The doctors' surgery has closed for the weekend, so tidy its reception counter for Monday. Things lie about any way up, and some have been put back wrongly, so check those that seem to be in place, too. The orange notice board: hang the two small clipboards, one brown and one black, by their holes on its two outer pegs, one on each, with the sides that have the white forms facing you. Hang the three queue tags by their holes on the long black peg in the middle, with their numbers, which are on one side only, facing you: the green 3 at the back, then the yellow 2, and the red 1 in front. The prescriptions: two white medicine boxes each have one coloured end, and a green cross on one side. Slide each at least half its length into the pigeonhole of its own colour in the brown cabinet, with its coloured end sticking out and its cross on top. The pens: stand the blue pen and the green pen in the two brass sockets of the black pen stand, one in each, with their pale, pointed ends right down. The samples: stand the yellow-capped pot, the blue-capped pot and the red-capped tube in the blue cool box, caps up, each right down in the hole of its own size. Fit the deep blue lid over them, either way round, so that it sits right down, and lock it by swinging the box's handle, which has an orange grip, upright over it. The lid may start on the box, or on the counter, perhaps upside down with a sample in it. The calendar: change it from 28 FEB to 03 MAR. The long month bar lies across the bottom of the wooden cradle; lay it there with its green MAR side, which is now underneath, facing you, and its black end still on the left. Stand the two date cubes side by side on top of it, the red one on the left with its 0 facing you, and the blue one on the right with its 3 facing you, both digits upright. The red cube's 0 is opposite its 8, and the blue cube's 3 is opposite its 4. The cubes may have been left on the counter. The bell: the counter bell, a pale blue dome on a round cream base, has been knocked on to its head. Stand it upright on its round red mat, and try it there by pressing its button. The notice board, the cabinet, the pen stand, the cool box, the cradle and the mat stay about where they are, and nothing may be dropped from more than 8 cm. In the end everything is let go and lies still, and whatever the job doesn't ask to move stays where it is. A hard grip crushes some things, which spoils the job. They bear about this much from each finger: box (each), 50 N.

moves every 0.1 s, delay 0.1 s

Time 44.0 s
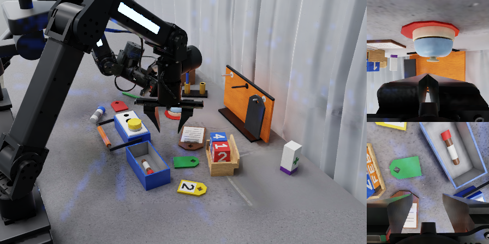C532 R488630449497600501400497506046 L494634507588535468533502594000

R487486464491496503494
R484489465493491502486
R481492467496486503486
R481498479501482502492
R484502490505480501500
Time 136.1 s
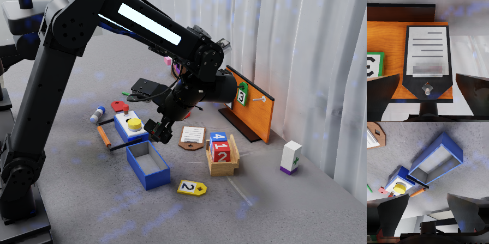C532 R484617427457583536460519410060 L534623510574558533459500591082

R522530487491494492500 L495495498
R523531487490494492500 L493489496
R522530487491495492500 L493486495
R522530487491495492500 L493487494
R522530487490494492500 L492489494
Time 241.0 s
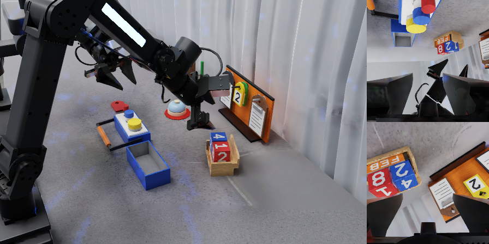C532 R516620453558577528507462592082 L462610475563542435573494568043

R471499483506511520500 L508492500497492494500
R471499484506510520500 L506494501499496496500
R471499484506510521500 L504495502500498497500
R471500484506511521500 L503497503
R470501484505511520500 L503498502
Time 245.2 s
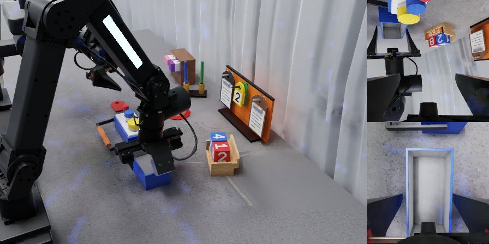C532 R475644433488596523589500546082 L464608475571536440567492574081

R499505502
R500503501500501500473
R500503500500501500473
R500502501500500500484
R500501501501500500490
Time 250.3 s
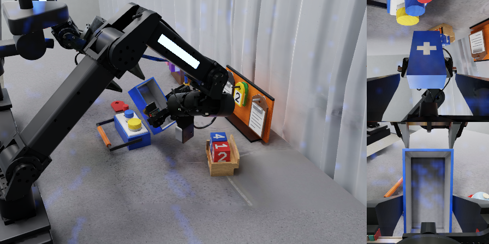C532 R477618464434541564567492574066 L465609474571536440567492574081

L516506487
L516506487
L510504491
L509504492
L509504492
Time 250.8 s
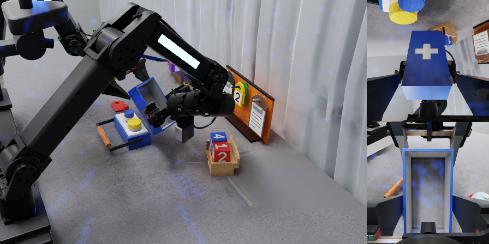C532 R477618464434541564567492574066 L471612469571536440567491574081

L509505492
L508504494
L507503494
L506503494
L506503494
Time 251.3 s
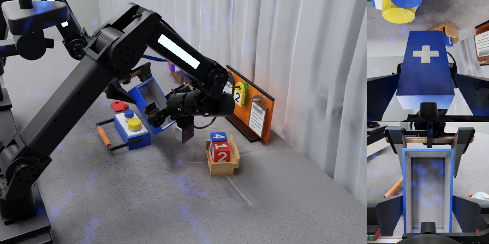C532 R477618464434541564567492574066 L474614466571536440567491574081

L504502496
L503502497
L503502497
L502502497499500500474
L501501498499500500474
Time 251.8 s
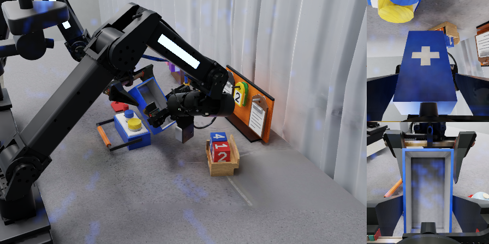C532 R477618464434541564567492574066 L476614465571536440567492574076

L500501499499500500485
L501501501500499500490
L501501501500499500490
L501501501500499500490
hold
hold
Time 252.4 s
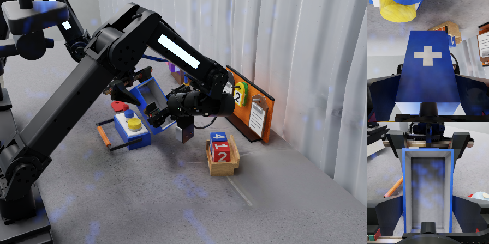C532 R477618464435541564567492574066 L476614464571536439567492574066

hold
hold
R500500500500500500514
R500499500500500500512
R503499498500500500508
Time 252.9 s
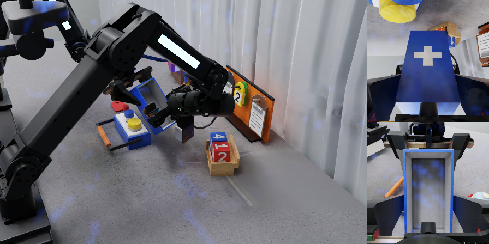C532 R477618464434540564567492574072 L476615464571536440566492574066

R507499495 L499498498
R513496489 L499498498499501500490
R517495484 L499498499498500501490
R522496478497501499500 L497497500494498506490
R523497476496503498500 L496496501491496510490
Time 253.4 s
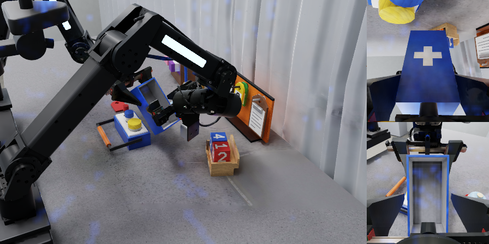C532 R481614460435540565568491573076 L476615465572536440566495575066

R525503475492507497500 L495496502488493514490
R526508477488511496500 L495497503487492517490
R529511479486514495492 L495497504486491517490
R531513479485516494492 L496498504486491518490
R532515479485517494489 L496497504486491517490
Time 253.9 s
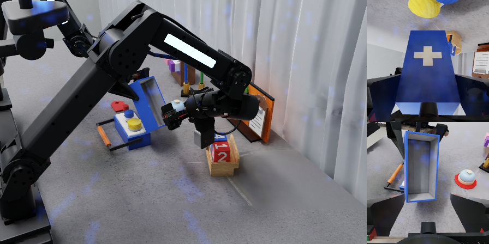C532 R492614450447550568578497563072 L474613465569541440556522580066

R532514479485518494492 L495497504486491517490
R532514479485518494483 L495496504486491517490
R533514478484518494486 L495496503486491517490
R534514478484518494492 L495495503486492517490
R534513478484518494500 L495496503486492517490
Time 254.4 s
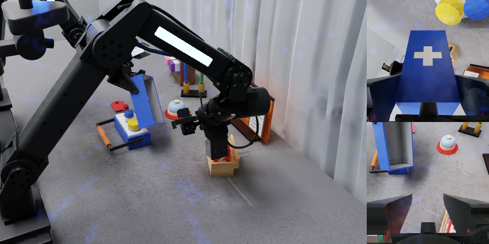C532 R505619441469568566591503541050 L472612466566546440535552578066

R534513477485518494500 L495495503486492517490
R534513477485518494500 L495495503486492517490
R532513478486517494500 L495495503486492516490
R530512481486516494500 L495495502486492516490
R522512488490512495500 L495495502486492517490
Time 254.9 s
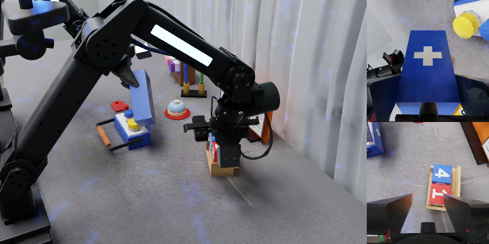C532 R517623433489582556599503516050 L470610468561549439509573568066

R516512494494508496500 L495495502487492517490
R511510498497504497500 L494496503487491517490
R508509499497502498500 L494497503487491517490
R506507498497502498500 L495498503487491517490
R507505497498502498500 L495499502487490516490
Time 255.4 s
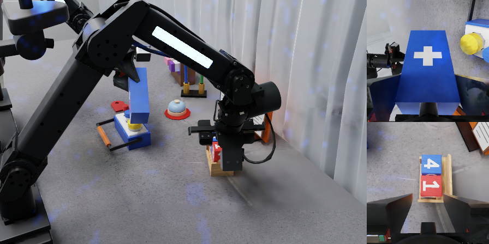C532 R521626431495585552600501508050 L467609469557552436480584551066

R507504497498501498500 L494501502487490516490
R506503497498501498500 L494502502488490517490
R506503497498501498500 L494503503488490518490
R505503497 L495503503488489517490
R503502498 L495504503488489517490
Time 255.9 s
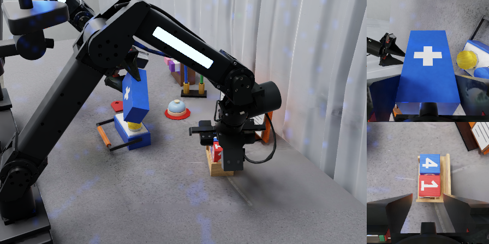C532 R522627431496586551600500508050 L465610470553555435452582530066

R502501499 L494504502488490518490
L494505502488490518490
L494504502488490518490
L494504503488489518490
L494504503488489518490
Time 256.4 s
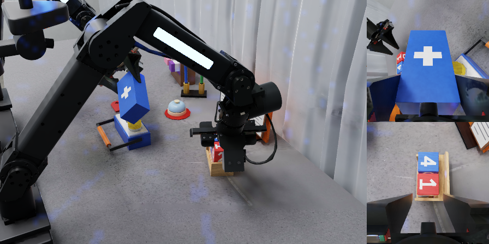C532 R522627431497586550600500508050 L463612472550557434429570506066

L495504502488490517490
L494504502488490518490
L494504502488490518490
L494504502488489518490
L494504502488489518490
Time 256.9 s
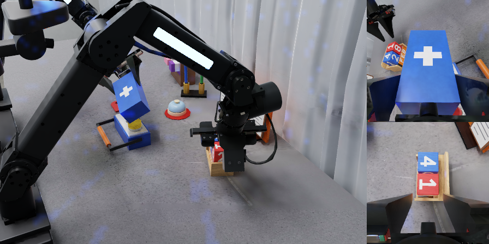C532 R522627431497586550600499508050 L461613473546558432414548483066

L493504502488489518490
L493504502488490518490
L493504501488490518490
L495502501490492514490
L496502500492495510490
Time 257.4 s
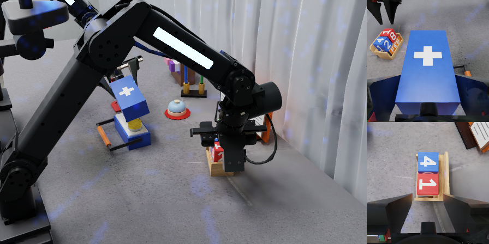C532 R522627431497586550600500507050 L459615474542557430410521463066

L497504500496497506490
L496506500498499504490
L497506501
L497507501
L497507501
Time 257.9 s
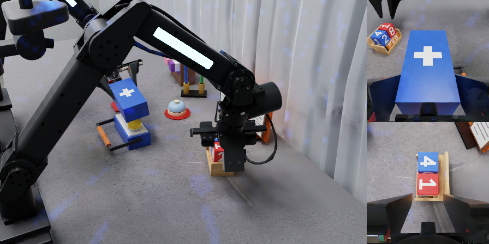C532 R522627431497586550600500507050 L458617475541557429410514458066

L497505501
L497503500
L498501499
L498501499
L498501499
L498501499
L498501499
L498501499
hold
L498500501
L498501502499500500490
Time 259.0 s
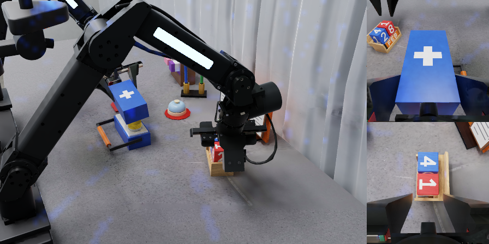C532 R522627431497586550600500507050 L458618475541557429410513459066

L498502502
L498503501
L499503501
L500504501
L501505500
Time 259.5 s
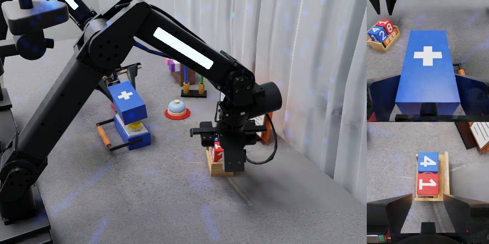C532 R522627431497586550600500507050 L457620476541556428410512458066

L501507500
L501506500
L501506500
L501507501
L501506501
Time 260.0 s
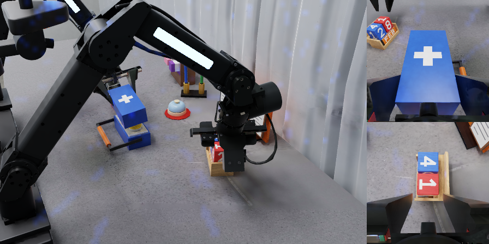C532 R522627431497586550600500507050 L457623476541556428410512458066

L501506500
L501507500
L501507500
L501506500
L501507501
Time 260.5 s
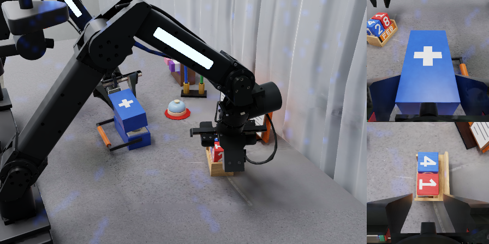C532 R522627431497586550600500507050 L457626476541556428410512458066

L501507501
L501506500
L501506500
L501505500
L501504500
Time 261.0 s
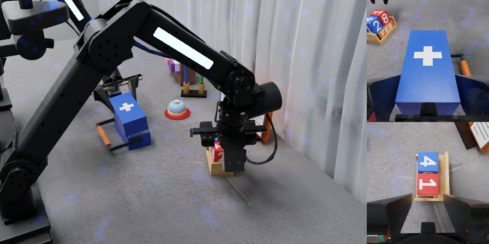C532 R522627431497586550600500507050 L457629476541556428410512458066

L501504501
L501504503
L502503505
L503501506
L503500506499500500490
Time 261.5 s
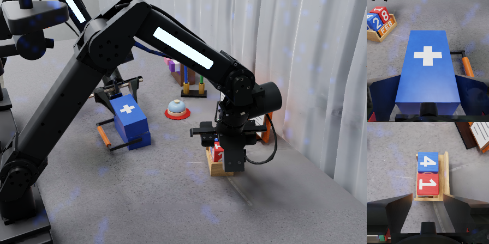C532 R522627431497586550600500507050 L457631477541556428410513458066

L501502504497500502490
L501503503495499503490
L501504502495499504490
L501504502495499504490
L500504502495499504490
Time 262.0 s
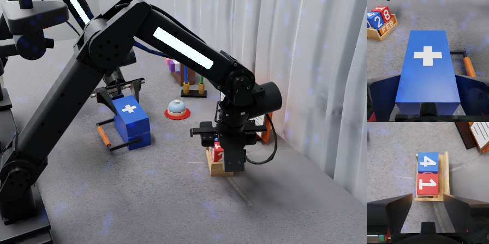C532 R522627431497586550600500507050 L458632478539553425410507458066

L500504501495500504490
L500504500496500504490
L500504499497500503490
L500503500
hold
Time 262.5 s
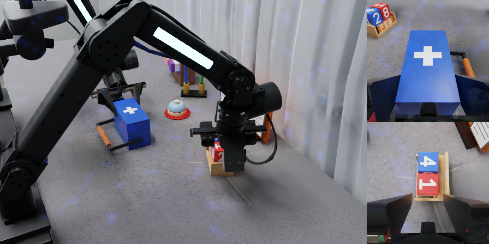C532 R522627431497586550600500507050 L458634478537550422410500457066

hold
hold
hold
R500503502 L499501500500500500518
R500507503 L499501500500500501518
R499514508 L499500501500500501513
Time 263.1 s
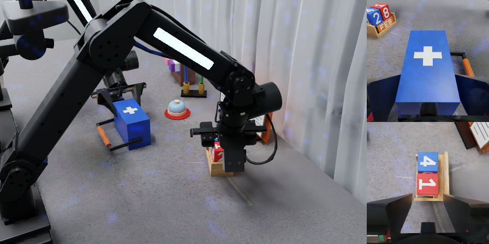C532 R522628431497586550600499507050 L458634478537549421410499457075

R498520513
R498519513 L497497506
R498514509 L496495510
R499508505 L493490516
R499505503 L491487518
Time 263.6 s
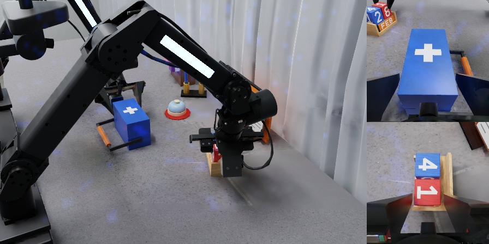C532 R522635435497586551600499507050 L457633481537549421410498457082

R499503502500501500480 L488484522501500500500
R498503502500501501480 L486483525
R498502501500500501489 L486491528505501502500
R498501501500500500490 L486501529509501505500
R499499501500500500490 L486512530515501507485
